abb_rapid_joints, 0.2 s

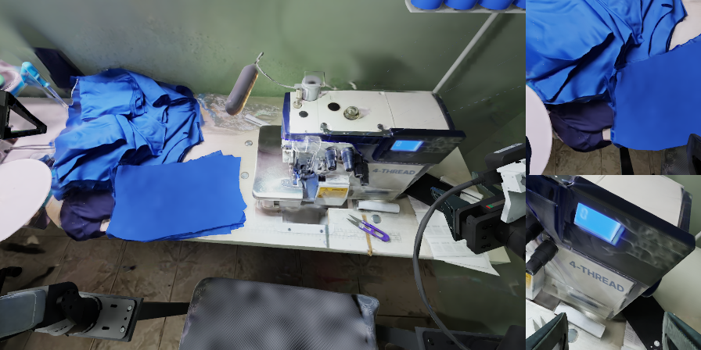R joints 45 44 45 -36 29 -2, 239 -277 255, 85 16 -50, 35 -88 31, 61. L joints 14 77 98 -85 5 12, 268 451 318, 45 2 -89, 2 -100 -2, 98. Camera 56 6 575, 50 7 -86, 9 -100 -3
T_ROB_R: MoveAbsJ [44.6,44.3,45.4,-36.0,29.0,-2.2], vmax, fine, tool0;
T_ROB_R: g_MoveTo 60.6;
T_ROB_L: MoveAbsJ [13.9,76.6,97.8,-85.0,5.1,12.0], vmax, fine, tool0;
T_ROB_L: g_MoveTo 98.2;

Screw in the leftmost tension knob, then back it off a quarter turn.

T_ROB_R: MoveAbsJ [55.8,45.2,39.7,-27.2,43.4,-2.8], vmax, fine, tool0;
T_ROB_R: g_MoveTo 55.7;
